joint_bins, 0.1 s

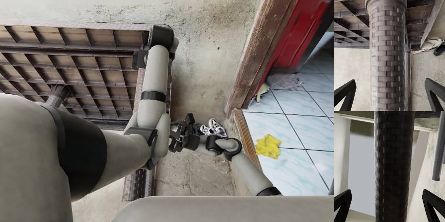R joints 12 19 -16 -104 77 54 -34, 428 77 688, 24 95 21, 18 17 -97, 89. L joints -21 -19 -5 -100 -26 87 2, 663 130 805, 63 22 -74, 5 -97 -24, 89. Torso joints 444. Base. Camera 66 59 1163, 70 0 -71, 0 -100 0

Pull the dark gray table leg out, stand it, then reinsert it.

129 129 128 127 128 128 126 254 129 128 126 126 128 128 128 255 128 128 128 128
